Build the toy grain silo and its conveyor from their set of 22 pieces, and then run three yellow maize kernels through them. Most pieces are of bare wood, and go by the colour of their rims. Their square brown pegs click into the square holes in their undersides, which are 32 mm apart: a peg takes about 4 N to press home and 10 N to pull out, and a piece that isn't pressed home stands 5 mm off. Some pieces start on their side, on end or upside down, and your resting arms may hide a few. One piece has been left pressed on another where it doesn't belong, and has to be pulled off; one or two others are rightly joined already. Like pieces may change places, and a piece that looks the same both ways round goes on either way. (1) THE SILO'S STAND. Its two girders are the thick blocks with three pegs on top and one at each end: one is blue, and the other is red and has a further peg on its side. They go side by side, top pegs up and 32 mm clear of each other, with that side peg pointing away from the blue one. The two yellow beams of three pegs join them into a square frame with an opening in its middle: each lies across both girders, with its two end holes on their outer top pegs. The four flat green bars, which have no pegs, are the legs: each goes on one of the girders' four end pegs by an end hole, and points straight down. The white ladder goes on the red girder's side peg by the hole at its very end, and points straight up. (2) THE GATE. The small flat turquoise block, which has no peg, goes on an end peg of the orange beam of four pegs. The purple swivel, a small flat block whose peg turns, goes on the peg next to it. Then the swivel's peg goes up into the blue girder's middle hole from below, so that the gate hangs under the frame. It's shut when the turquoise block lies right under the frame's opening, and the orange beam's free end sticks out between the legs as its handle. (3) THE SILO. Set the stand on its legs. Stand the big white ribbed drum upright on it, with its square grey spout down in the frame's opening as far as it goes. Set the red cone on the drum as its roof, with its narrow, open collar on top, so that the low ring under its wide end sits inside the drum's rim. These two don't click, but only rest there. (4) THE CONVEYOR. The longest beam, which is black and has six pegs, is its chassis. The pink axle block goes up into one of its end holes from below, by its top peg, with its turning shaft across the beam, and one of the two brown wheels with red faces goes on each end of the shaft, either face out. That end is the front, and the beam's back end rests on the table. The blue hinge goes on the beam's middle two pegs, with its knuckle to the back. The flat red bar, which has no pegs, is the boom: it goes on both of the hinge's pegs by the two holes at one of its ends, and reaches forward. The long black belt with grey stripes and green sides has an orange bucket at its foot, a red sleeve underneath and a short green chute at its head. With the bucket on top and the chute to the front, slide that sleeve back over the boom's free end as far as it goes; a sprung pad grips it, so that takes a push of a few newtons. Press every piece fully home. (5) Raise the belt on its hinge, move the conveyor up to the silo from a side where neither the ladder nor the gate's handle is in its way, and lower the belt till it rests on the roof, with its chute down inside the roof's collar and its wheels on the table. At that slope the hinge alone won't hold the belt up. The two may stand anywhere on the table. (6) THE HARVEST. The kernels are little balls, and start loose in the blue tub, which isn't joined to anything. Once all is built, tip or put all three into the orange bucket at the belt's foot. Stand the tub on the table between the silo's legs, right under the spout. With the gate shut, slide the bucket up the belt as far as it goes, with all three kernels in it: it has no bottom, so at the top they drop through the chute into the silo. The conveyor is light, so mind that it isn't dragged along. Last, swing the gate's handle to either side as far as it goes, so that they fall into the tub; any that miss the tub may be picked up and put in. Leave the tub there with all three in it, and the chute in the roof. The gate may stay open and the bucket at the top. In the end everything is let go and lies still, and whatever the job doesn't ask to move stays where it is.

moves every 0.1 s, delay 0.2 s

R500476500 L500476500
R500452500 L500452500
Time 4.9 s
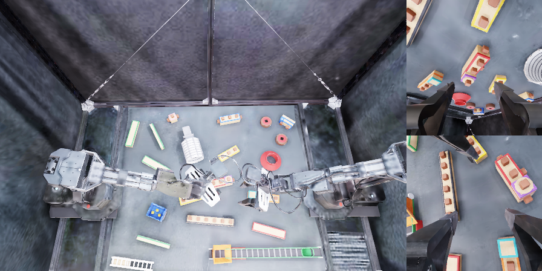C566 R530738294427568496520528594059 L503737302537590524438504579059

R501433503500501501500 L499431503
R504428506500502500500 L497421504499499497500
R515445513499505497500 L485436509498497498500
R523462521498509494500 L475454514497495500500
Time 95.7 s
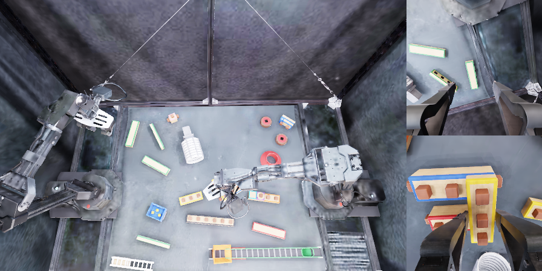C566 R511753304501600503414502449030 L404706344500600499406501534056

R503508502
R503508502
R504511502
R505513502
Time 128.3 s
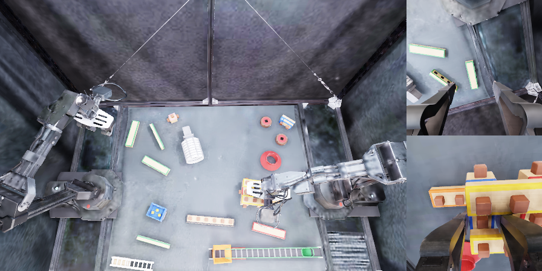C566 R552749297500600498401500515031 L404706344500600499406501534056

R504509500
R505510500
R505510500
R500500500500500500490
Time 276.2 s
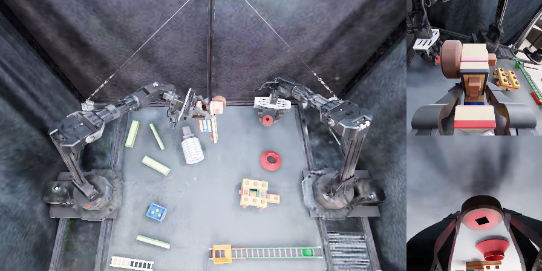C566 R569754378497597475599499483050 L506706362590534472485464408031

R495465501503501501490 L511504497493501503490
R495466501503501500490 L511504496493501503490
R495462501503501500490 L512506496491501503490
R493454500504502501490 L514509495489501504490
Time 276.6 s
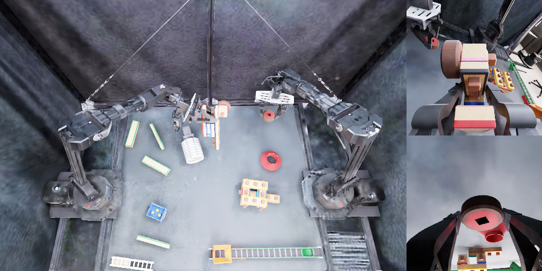C566 R567742377496597478598500482050 L510710361588535467487451414031

R496465500503501501490 L511505495493501503490
R495465500503501501490 L511504496493501503490
R495461499503501501490 L512505495491501503490
R494454499504502501490 L514508494489501504490
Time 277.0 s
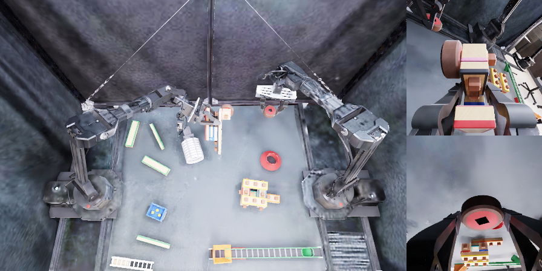C566 R566730376495598480598501481050 L513714359586535463490441420031

R495466500503501501490 L511504495493501502490
R494466499503501501490 L511503495492501502490
R493462497504502501490 L512505495491501503490
R491455496505503501490 L514507494489501504490
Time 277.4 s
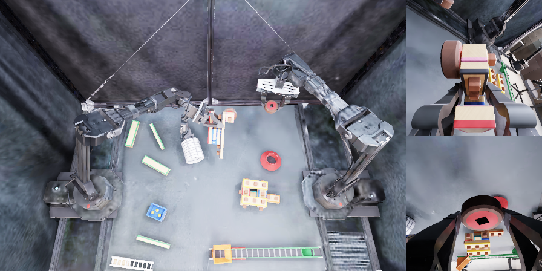C566 R564719375494598482598502479050 L516719358584535459493431428031

R493467497504502501490 L511503496492501503490
R489470494506503501490 L512503495492501503490
R484469490508505501490 L513505495490501503490
R478464486510505501490 L514507494489501504490
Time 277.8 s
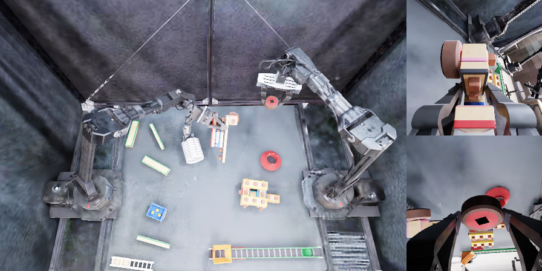C566 R562708373493599485597503476050 L519723357582534454496423437031

R473473482513506502490 L511503495493501502490
R470485480514508502490 L507496497
R471494481513508502490 L504494499
R471498479513507502490 L503492501
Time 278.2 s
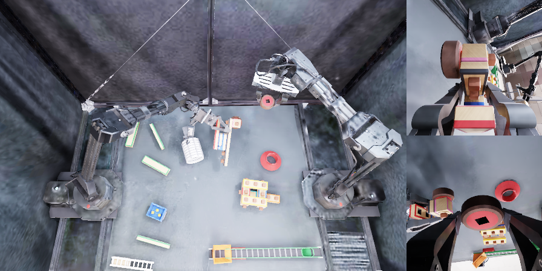C566 R554699368491600498595508469050 L523727355581532450500416445031

R470500479514508502490 L503493501
R472500481513507502490 L503492501
R473505482512507501490 L502494500
R477509485511507501490 L501497500
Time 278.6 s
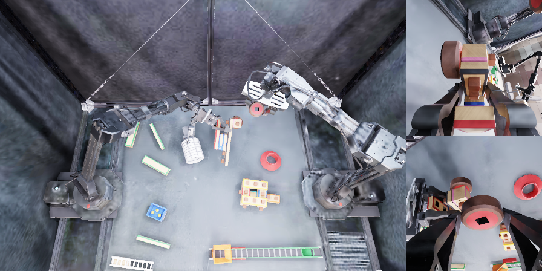C566 R543699359489598514591516461050 L523726355581532450499416445031

R480510487510506500490 L501497499
R484508490509504500490
R488506493507503500490
R492508498505502500490
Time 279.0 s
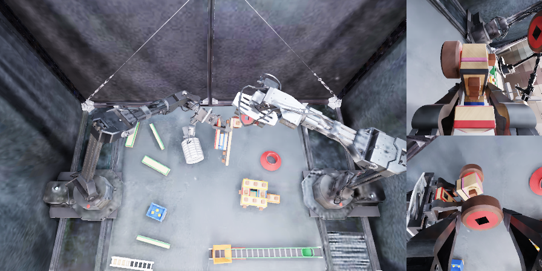C566 R534702353488596526587523455050 L523726355581531450499416445031

R494509501504502500490
R496510502503502499490
R497509502503502499490
R496510502503502499490
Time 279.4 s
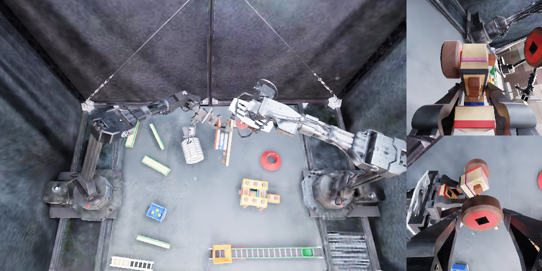C566 R532704351488594531585526454050 L523726355581531450499416446031

R496512502503501498490
R495512502502501498490
R497510503
R498507502
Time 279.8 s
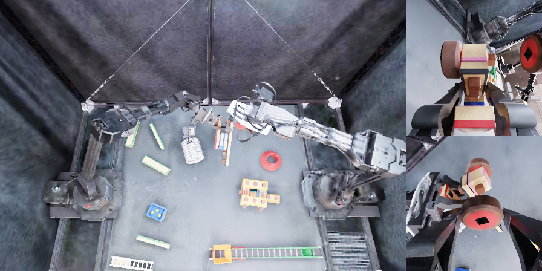C566 R530706351488593535584528453050 L523726355581531450499416446031

R500505503
R500505503
R500505503
R500505502
R500503502
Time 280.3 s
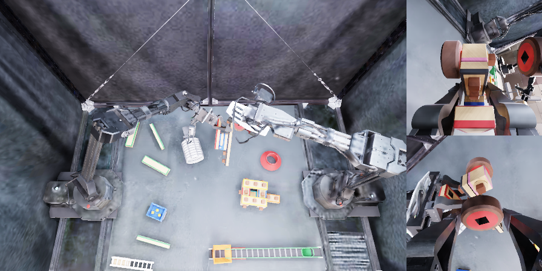C566 R529707351488593535584528453050 L524725355581531450499416446031

hold
hold
hold
hold
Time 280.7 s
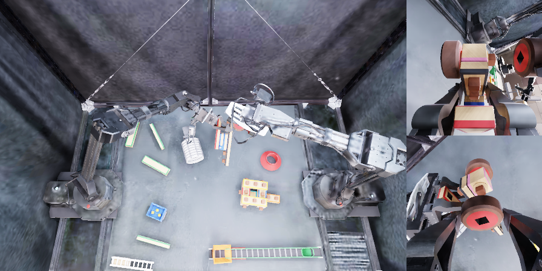C566 R529708351490593535584527453050 L524725355581531450499416446031

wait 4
R500503502
R500508503500500501490
R501509503
R502510504
R503509505500502500490
R504511506
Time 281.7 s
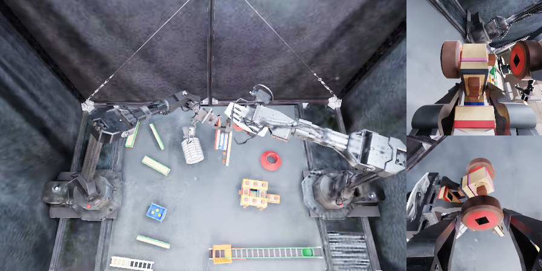C566 R529710352489593536584528454050 L524725355581531450499416446031

R504509506
R504509506
R504510507499501500490
R504509506
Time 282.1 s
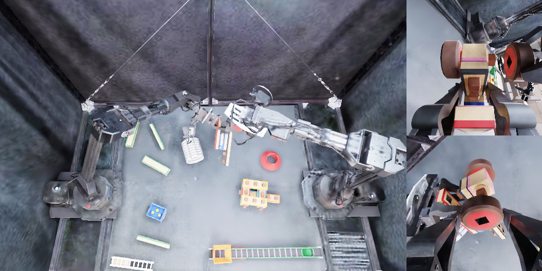C566 R529712352488593536584529453050 L524725355581531450499416446031

R504506505
R504504503
R503503502
R503503502
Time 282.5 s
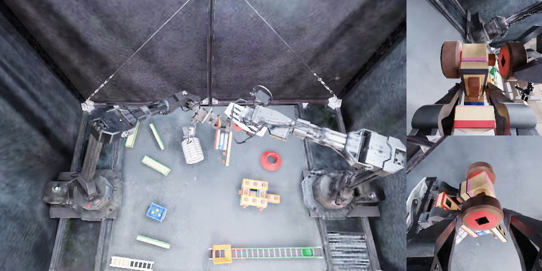C566 R529713354488593536583529452050 L524725355581531450499416446031

R503503502
R503503501
R502501501
hold
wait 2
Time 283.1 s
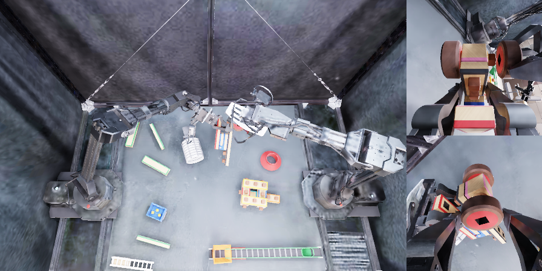C566 R530714354489593535583528452050 L524725355581531450499416445031

hold
R499500500
R499501501
R500502502
R500503502
R500503503
R500504502
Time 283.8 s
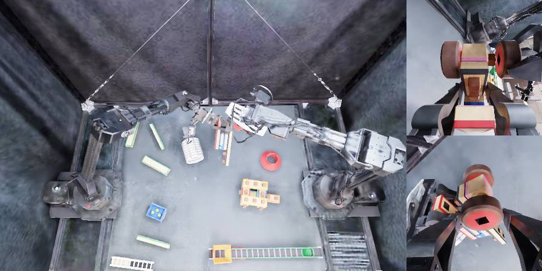C566 R529714354489593535583528452050 L524725355581531450499416445031

R501504503
R501505503
R501503502
R500502501
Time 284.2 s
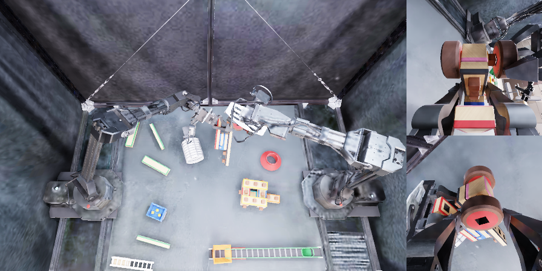C566 R529715355489593535583528452050 L524725355581531450499416445031

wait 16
R501503501501500499490
R501505502
R501506502502500499490
R502507502
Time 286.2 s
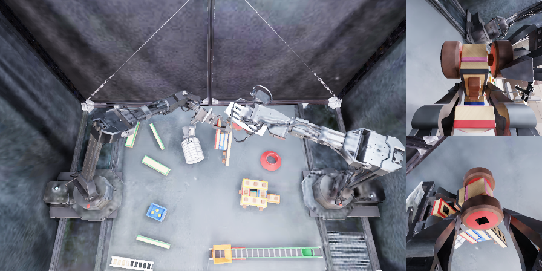C566 R530716356489593535583528452050 L524725355581531450499416445031

R502508503
R503509504
R502510504
R503511505
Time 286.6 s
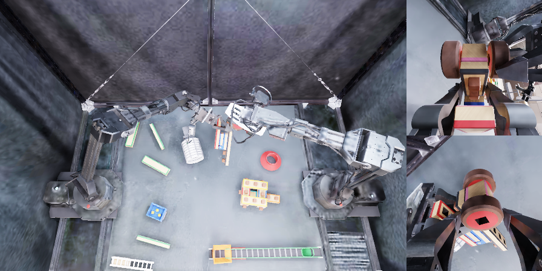C566 R529717356489592537583529453050 L523726356581532450499416445031

R503511506
R504513506 L501500498
R505513507 L501499497
R500500500500500500490 L502499495
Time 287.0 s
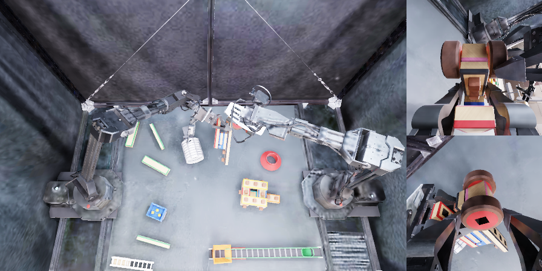C566 R529718358487592538583531453050 L523726356581532451500417445031

R500500500 L502499495
R501502500 L502498496
L502498495
R500502500 L502499496
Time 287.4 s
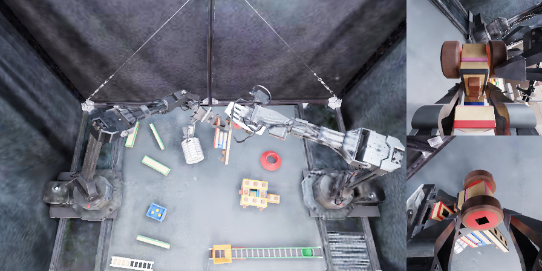C566 R529718358487592538583531453050 L523726357581532451500416445031

R500503500 L501500496
R500504501 L501500496
R500503501500500500514 L501500497
R500503501500500500509 L502500496
R498500501500500501508 L501500497
R497496502 L499503503
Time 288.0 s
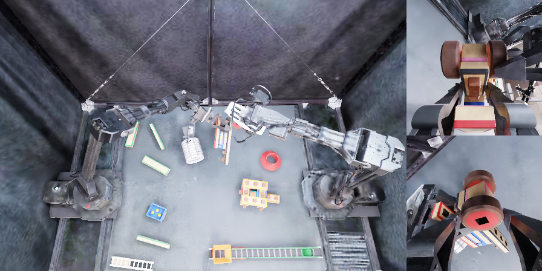C566 R529718358487592538583531453054 L523725356581531450499416446031

R499483497 L497504506
R501470492 L497503506
R502459487 L497504508
R501451484502499504500 L497503508
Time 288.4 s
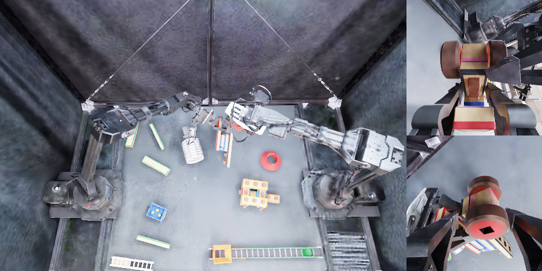C566 R529718358488592537583530453059 L524724354581530449497416447031

R512466484500493502500 L497499504504501499490
R526484486498488498500 L497495500508504497490
R536497489496487496500 L498491496511507496490
R542501493495488495500 L498486494513508495490
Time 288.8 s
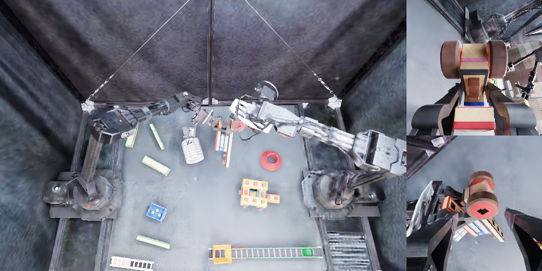C566 R533707354487592537585529456059 L524725353580532449497418443031

R543500492494487496500 L498482492514509494490
R540499492495488496500 L499483492513508494490
R539500492495488496500 L498485492512509494490
R540500491495487496500 L498485492513509494490
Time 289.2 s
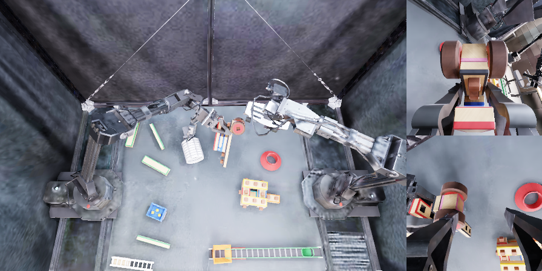C566 R548707352488595529593522470059 L523722351576536446487427433031

R538501492494487497500 L499486492513509494490
R539501492494488496500 L498485492513509494490
R539502491494487496500 L498486492513509493490
R537502492495488496500 L498486493512508493490
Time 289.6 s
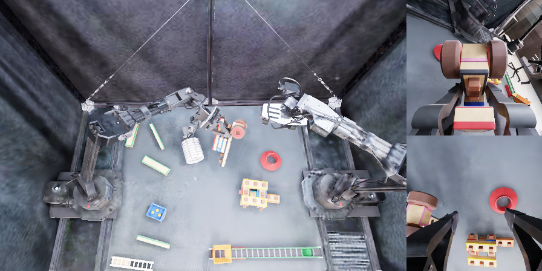C566 R562707351488597522598515485059 L523719347572540443475439425031

R538502492495488496500 L499487492512509494490
R539502492494487496500 L499489492513509494490
R537502492494488496500 L499489493512509493490
R537502492494488496500 L499489493512509493490
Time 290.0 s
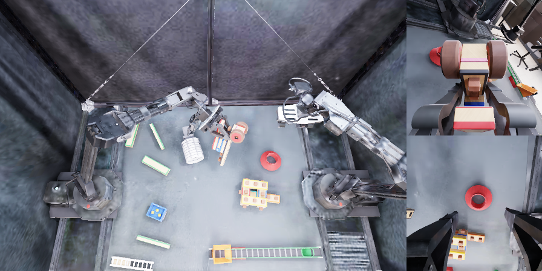C566 R576707349491598516600509502059 L523716344568544442464451421031

R538502492494487496500 L498490493512510493490
R537502492494488496500 L498490494512509493490
R537502492494488496500 L498491493512510493490
R538503491494488496500 L498491493512510493490
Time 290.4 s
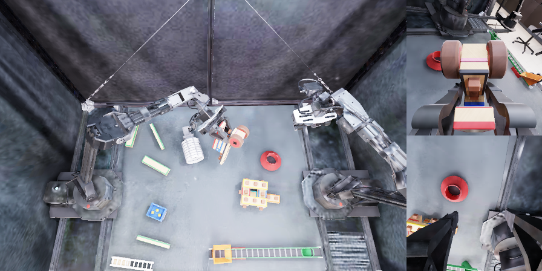C566 R590707348495599509598504518059 L522714340564548440451465420031

R536503492494488496500 L499491493511510493490
R522503495496493498500 L499491491513511492490
R508502497497497500500 L498492490515513491490
R500501498 L498492490516515490490
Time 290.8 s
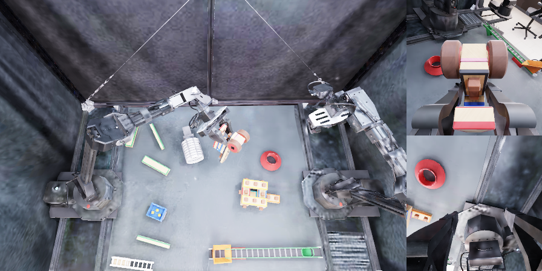C566 R604707346499600504595500532059 L522713337560552439439479423031

R498502498 L498492488516516490490
R497502499 L499493489516516489490
R498502499 L499494489516516489490
R498501499 L499495489515516489490
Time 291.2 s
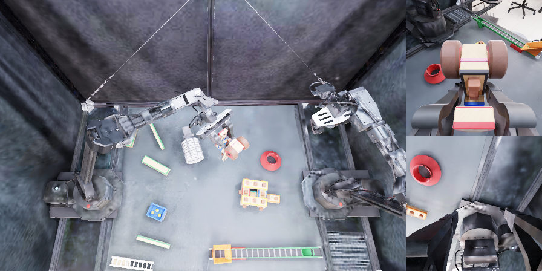C566 R605707346500600502594500534059 L521712332554557438425499434031

L498495490515516490490
L498495489515516490490
L498495490515516489490
L498495490515517489490
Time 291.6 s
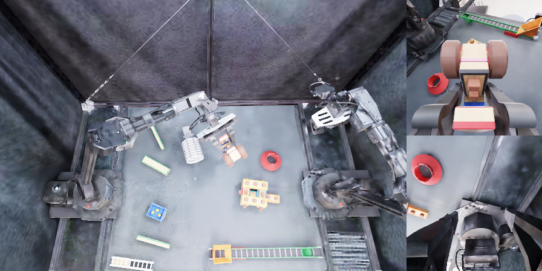C566 R605708346499600502594500534059 L521712327548563438414518452031

L499495490514517489490
L499495490514517489490
L499494490514518489490
L499494490514518489490
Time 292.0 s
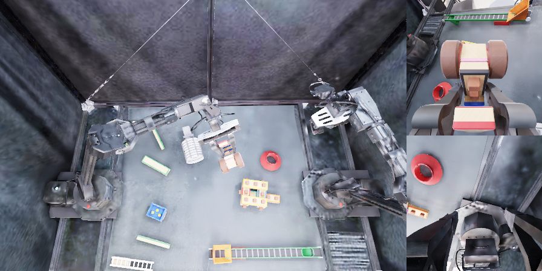C566 R605708346499600501594500534059 L520712322542568440409534475031

L499494490514518489490
L499495490513518489490
L499495491513518489490
L499495491513518489490
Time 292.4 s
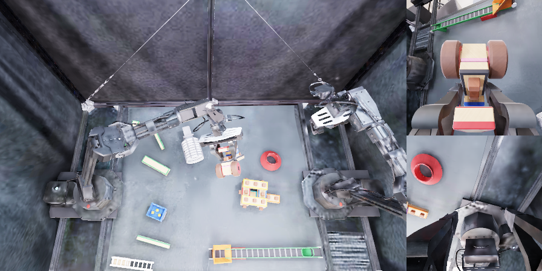C566 R605708346499600501594500534059 L519713317536573441411545501031

L499494491513518489490
L500493491513519488490
L499494491512519489490
L500494491512519489490
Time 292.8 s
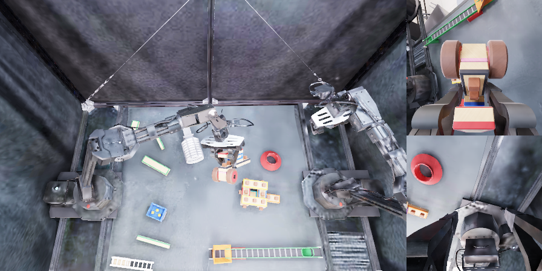C566 R605708346499600501594500534059 L519713312531577444419552528031

L499495491512519489490
L500494491512519489490
L500494491511519489490
L500495492511519489490
